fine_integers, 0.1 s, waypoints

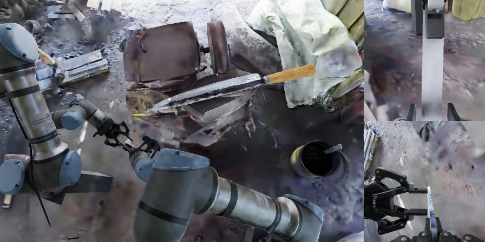R 218 199 313, 21 55 -81, -30 -75 -59, 8. L 246 264 240, -32 -75 -58, -92 39 1, 42. Camera 162 -217 1431, 21 21 -96, 30 -95 -14
21761,19887,31275,-24766,4747,-1504,821,24611,26379,23963,12550,-18866,6389,4234

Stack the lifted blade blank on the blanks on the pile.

21788,19882,31291,-24759,4766,-1555,26,24230,25785,23518,12532,-18871,6246,206
